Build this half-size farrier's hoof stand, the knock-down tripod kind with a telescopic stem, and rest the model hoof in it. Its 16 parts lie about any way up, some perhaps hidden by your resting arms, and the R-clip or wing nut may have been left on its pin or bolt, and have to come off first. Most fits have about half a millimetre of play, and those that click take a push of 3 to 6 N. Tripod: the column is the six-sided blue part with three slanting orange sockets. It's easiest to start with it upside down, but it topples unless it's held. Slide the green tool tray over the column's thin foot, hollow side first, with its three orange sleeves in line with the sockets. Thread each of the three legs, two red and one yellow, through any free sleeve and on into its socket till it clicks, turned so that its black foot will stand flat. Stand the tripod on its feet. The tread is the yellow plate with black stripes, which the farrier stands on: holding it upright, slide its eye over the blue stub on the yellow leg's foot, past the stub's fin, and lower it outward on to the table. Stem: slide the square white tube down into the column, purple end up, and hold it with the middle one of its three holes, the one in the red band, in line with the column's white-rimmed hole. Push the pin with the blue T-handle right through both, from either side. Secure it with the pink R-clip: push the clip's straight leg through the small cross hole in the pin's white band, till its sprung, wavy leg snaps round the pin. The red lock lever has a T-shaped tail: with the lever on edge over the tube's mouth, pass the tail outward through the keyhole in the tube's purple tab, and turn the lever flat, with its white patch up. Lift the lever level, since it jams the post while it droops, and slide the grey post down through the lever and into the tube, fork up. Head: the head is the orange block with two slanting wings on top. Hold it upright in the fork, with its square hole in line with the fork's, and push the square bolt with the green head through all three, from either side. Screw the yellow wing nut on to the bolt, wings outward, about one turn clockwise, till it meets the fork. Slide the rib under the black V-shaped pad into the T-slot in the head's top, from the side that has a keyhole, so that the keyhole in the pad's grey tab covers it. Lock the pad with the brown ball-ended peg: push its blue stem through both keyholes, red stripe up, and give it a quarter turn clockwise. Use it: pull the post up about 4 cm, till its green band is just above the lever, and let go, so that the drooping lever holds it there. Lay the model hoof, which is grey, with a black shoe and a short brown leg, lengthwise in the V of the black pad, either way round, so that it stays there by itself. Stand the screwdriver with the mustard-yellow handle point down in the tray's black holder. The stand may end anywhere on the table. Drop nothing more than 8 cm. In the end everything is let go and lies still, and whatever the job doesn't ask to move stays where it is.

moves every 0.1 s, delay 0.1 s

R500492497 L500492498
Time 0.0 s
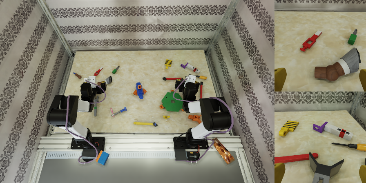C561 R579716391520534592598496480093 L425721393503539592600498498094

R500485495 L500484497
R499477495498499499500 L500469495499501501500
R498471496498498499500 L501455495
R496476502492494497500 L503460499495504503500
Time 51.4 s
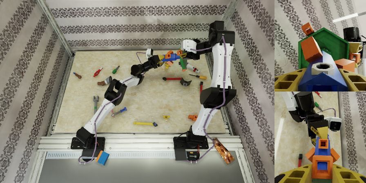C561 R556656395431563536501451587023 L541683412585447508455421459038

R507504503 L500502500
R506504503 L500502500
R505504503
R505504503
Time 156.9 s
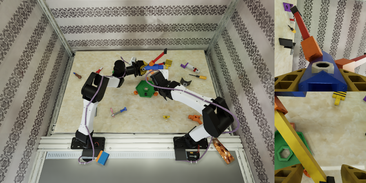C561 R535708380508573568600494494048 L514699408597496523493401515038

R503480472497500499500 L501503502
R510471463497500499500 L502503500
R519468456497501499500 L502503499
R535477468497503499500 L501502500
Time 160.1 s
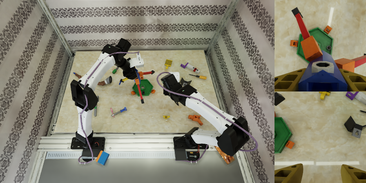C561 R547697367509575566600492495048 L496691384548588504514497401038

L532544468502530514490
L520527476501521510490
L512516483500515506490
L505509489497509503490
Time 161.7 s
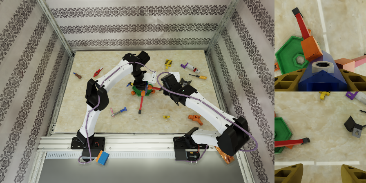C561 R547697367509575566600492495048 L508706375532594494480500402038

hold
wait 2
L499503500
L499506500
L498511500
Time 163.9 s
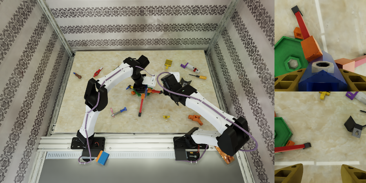C561 R547697367509575566600492494048 L507713373533594492480498402038

L500502504
L500501503
L500501503
L500501503
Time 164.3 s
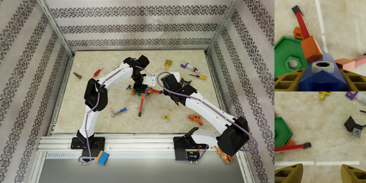C561 R547697367510575566600492494048 L507713373533594492480499402038

L500501502
L499501502
hold
hold
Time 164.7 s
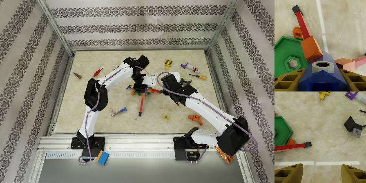C561 R547697367510575566600492494048 L508713373533594493480500402038

hold
R500500501498501502500
R500500501497503504500
R501500500492509510500
R500499499487514516500
R499499497482519523500 L499496500
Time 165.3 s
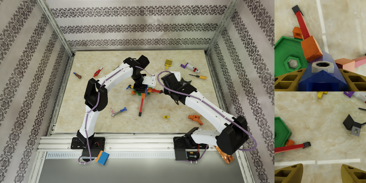C561 R548697368511577563599495489048 L508713374533594493480500402038

R498501493478521527500 L499493499
R498504489475522530500 L498483498
R497505486473523531500 L498473497
R495505485472523532500 L496464497500504496490
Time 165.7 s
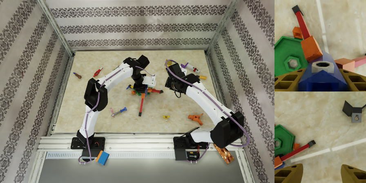C561 R551695370505587549592515465048 L507712374533594494480500402038

R492504484472523533500 L494460495500508492490
R491503483472524534500 L489462492498516483490
R490502483472524534500 L485458491497521475490
R489500484472524535500 L483452491498526467490
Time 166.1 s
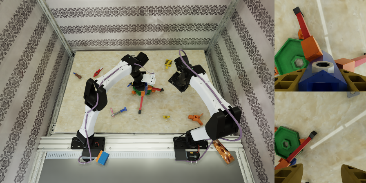C561 R553696370490595530572528437048 L506708376537592493474503403038

R488498484472523535500 L485448489499529462490
R487496484473523536500 L496457483500529463490
R486494485473524536500 L505468478499528465490
R485492486473524537500 L511477474498522473490
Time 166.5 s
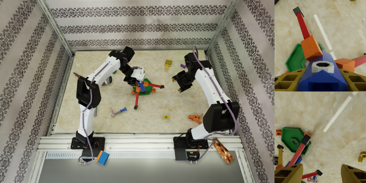C561 R555697370468593516543530415048 L499703379557581484457512410038

R485490488473524537500 L514479476498516478490
R485488489473524537500 L513479480497511483490
R485487490474525537500 L510479484496507486490
R485487489476522534500 L510476486497505487490
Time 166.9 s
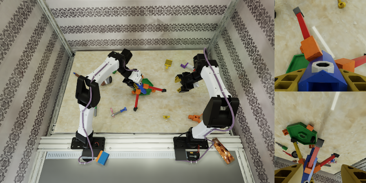C561 R556697370446584510512519403048 L500703376562575476448517417038

R485489488477519532500 L509477487496504488490
R485492487481513526500 L508477487496504488490
R486494488484508521500 L508477486496504488490
R487494488488505516500 L508478488496503489490
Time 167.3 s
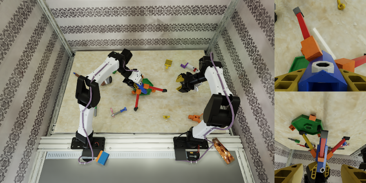C561 R556695370432572512491507401048 L500703376564573476446519418038

R488495488489503513500 L507480489496502491490
R489496488490502512500 L505482491497501493490
R490496489491501511500 L503486493497501495490
R491497488491501510500 L501492494497500497490
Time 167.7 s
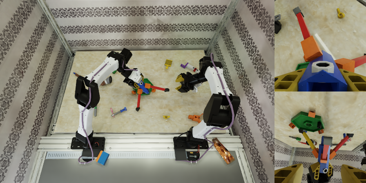C561 R555694370429569511488504401048 L502699374568568474446522419038

R492498489492501509500 L500498496497500499490
R493497492494501507500 L500501498
R495497496497500505500 L499502499
R498497499 L499502500
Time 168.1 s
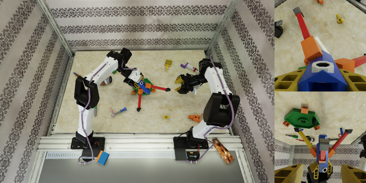C561 R553694367424565508487497401048 L503697373570566472447522418038

L499502501
L500502501
L500502501
L500502501
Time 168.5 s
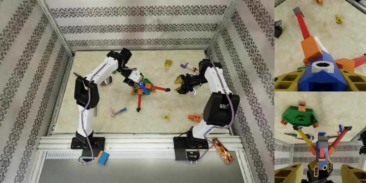C561 R553694367423563507487495401048 L502697373570566472446522418038

L500502501
L500502501
hold
R498501501
R496503501
R491508501
R487513502
R482517503
R481515505503501499500
R486509507504501499500
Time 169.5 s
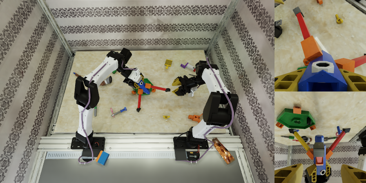C561 R549698366423563504489492401048 L502697373570566472446522418038

R488506508505502499500
R490504508506502499500
R489505506505502499500
R491502506505501499500
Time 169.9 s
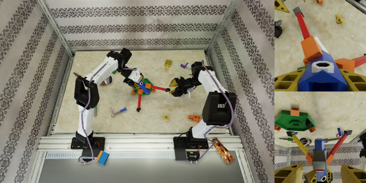C561 R546702366423563503488491401048 L502697373570566472446522418038

R492500507506501499500
R492501506506501499500
R491503505505501499500
R492501504505501499500
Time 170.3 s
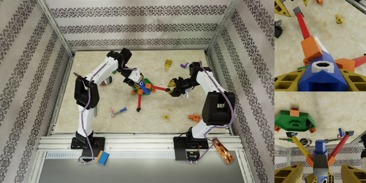C561 R544703367423563504488491401048 L502697373570566472446522418038

R494499505506501499500
R495499505506501499500
R496498504506501499500
R496497503505501499500
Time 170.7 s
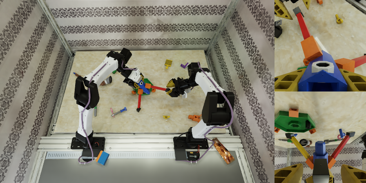C561 R542705367423563504488491401048 L502697373570566472446522418038

R497497503505501499500
R497496503506501499500
R497496503506500499500
R497496503506500499500
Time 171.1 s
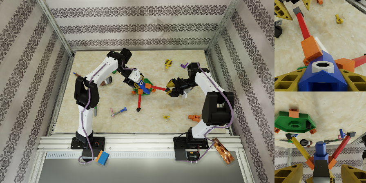C561 R542705367423563504487491401048 L502697373570566472446522418038

R498496503505500499500
R500498503503501499500
R501501502
R501502501
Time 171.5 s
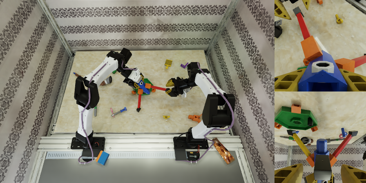C561 R541703368423563507487495401048 L502697373570566472446522418038

hold
hold
hold
hold
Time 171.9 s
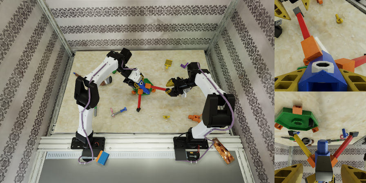C561 R542704368423563508487496401048 L502697373569566472446522418038

R500500499500499500460
R500500499500499500460
R500500499500499500472
R500499500500500500485
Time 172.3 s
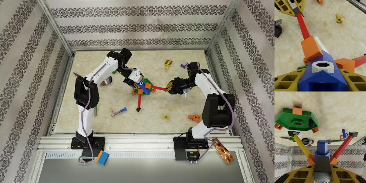C561 R542704368423564508487496401016 L502697373569566472446522418038

R500499500500500500485
R500499500500500500485
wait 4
R501500500 L499500500
L498501500
R503501499 L496501501500499502490
R505502499499500499490 L495502501
R508503499 L495502501500499503490
R509504498499500498490 L494503501500499503490
R512505498 L495502501500499503490
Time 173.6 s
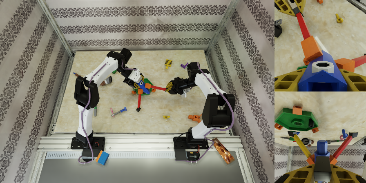C561 R542704368423564508487496401016 L502697373569566472446522418038

R514506497498501497490 L494503501500499503490
R517507497497502497490 L494503501500499503490
R519507497496502497490 L493502502500499503490
R523508497496502497490 L492502503500498503490
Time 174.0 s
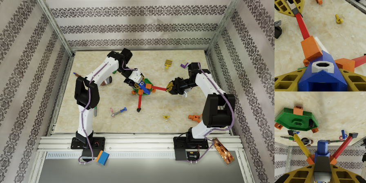C561 R543704368423564508488498401016 L503697372569566472446522419038

R526510497496502496490 L491503503499498504490
R524510498497502496490 L489503504499498504490
R525511499496503496490 L487503505499497504490
R526511500496503496490 L484502506500497504490
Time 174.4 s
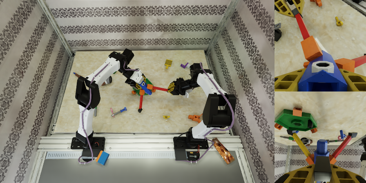C561 R545704367423563507489498401016 L505697372570566471445522419038

R527511500497502496490 L483502506500497505490
R526512500496502495490 L482503506500497505490
R527513499496502495490 L481503506500497505490
R529514499496502494490 L480503506500497506490
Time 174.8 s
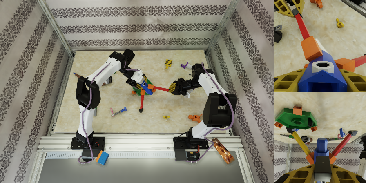C561 R546703366421561507489497401016 L507697371570565470445523420038

R529515499496502493490 L479504506500497506490
R528516499496502492490 L477504507500497506490
R527516500497503492490 L476504507500497506490
R526517500497503492490 L476504507500497507490
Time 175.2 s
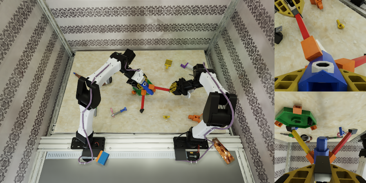C561 R547703366420560507489497401016 L508697371571564470445523419038

R526517500497503491490 L476504507500497507490
R526517500497503491490 L475504507500497507490
R526517500496503491490 L475504507500497507490
R526517500496503491490 L475504507500497507490
R526517500496503491490 L475505507500497507490
R525517500496502491490 L475504507500497507490
R525517500496502491490 L475504507500497507490
R525517500496502491490 L475504507500497507490
R525517500497503491490 L475504507500497507490
R525517500497503491490 L475504507500497507490
R525517500497503491490 L475504507500497507490
R525517500496503491490 L475504507500497507490
R500500500500500500490 L500500500500500500490
hold
hold
R503502500
R502501500
R501500500
R500500500500500500490
hold
hold
hold
hold
hold
hold
L500500500
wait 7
R500501500500500499490 L499500500
R501504500499501497490 L497501501500499501490
R501506501499501496490 L495501501
R503509502498502494490 L492502502500499502490
R504512502497503492490 L490502503500498503490
